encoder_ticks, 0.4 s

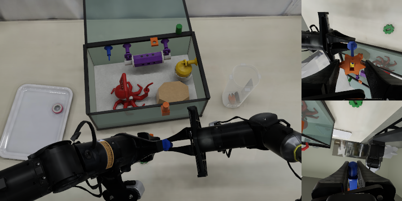R joints 19 83 -29 87 59 35, 174 -37 191, -1 91 -42, -98 -8 -17, 14. L joints -63 66 -51 6 39 111, 155 21 269, 34 -56 -76, 8 82 -56, 47. Camera 3 4 852, 40 1 -92, -2 -100 -1
2265,2993,1718,3033,2714,2442,14,1329,2795,1465,2120,2493,3313,47

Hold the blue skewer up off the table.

2265,2993,1718,3033,2714,2442,0,1328,2813,1475,2118,2467,3307,2
